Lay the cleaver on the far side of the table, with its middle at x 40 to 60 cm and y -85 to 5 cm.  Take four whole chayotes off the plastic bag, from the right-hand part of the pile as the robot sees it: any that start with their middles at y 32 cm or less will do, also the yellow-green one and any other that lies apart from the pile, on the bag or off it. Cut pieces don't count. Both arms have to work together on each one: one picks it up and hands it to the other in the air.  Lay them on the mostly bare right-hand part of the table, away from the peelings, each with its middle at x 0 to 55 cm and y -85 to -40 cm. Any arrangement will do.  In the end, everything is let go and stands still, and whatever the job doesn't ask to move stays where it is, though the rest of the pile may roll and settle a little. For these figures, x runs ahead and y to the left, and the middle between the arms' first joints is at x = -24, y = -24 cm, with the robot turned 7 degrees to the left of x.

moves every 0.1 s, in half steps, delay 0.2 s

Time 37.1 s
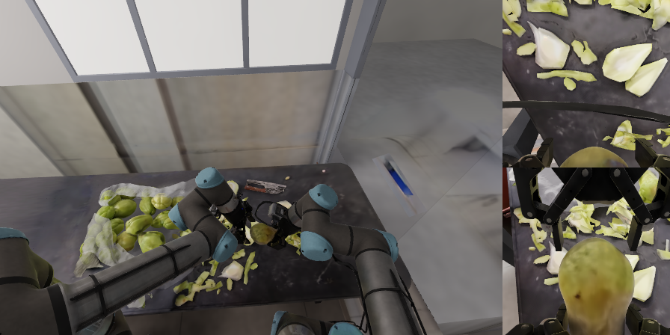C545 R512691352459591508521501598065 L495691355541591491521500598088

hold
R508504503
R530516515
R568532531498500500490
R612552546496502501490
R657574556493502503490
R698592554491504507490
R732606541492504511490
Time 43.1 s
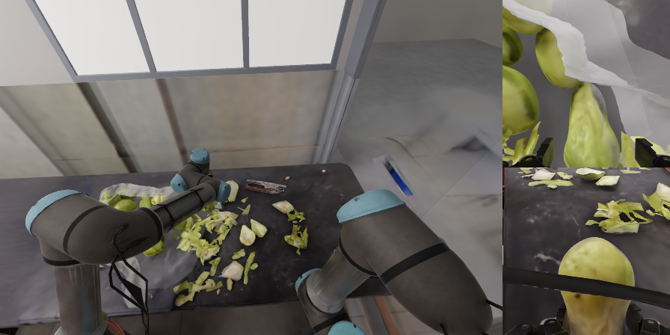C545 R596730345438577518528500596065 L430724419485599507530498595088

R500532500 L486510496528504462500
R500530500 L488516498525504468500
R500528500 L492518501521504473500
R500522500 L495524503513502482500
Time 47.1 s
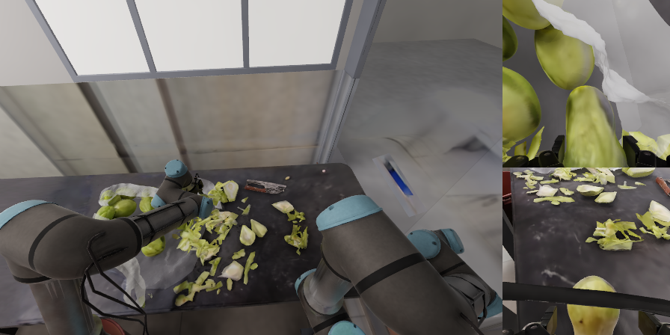C545 R596716345438577518528500596087 L427723416507597523529476592066

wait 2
L500502500500500500522
L500502500500500500522
L500502500500500500522
L498502500500500500522
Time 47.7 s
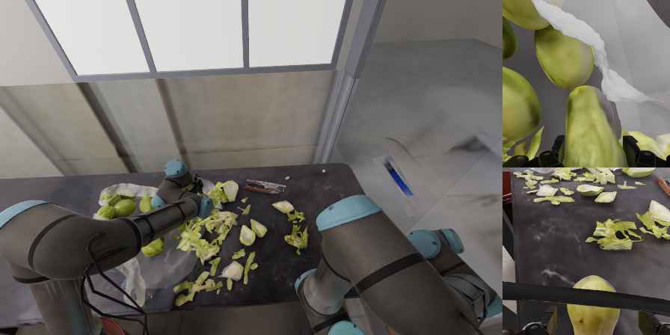C545 R596716345438577518528500596087 L428723417507597523529476592066

L498502500498500500519
hold
hold
hold
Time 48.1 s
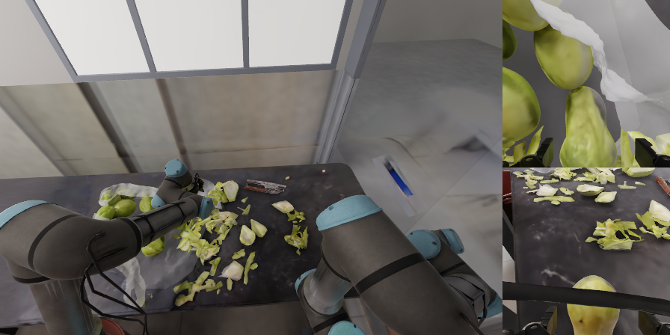C545 R596716345438577518528500596087 L428723417507597523529476592087

hold
hold
hold
hold
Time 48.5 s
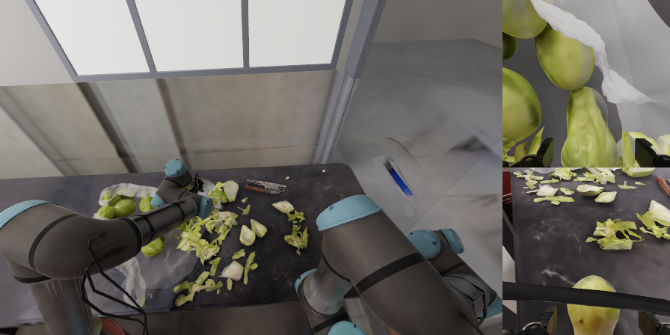C545 R596716345438577518528500596087 L427723416508597523529476593087

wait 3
L500496498
L500494498
L501486496
L499480494
L499472494
L499468492
L499466492
L499464492
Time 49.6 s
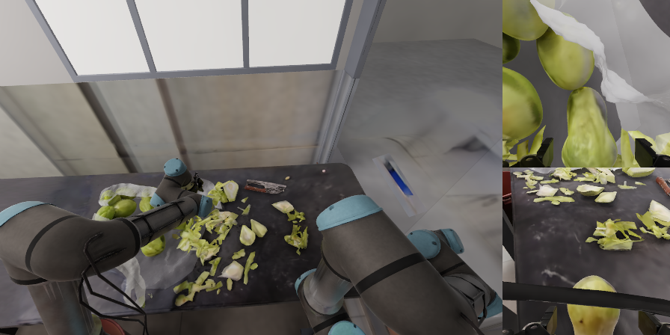C545 R596716345438577518528500596087 L427721416508597522529476593087

L499470494
L499474496
L500482498
L500486498
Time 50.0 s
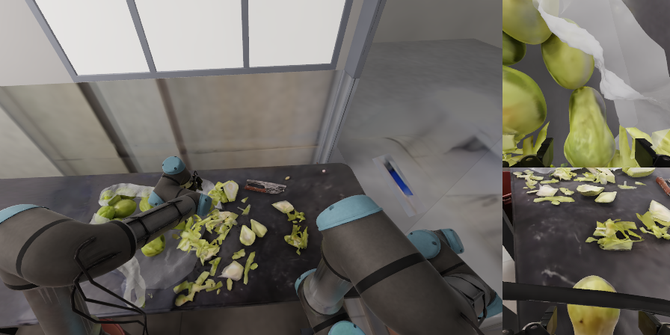C545 R596716345438577518528500596087 L427717415508597522529476593087

L500492500
L500494500
L500496500
L500496500
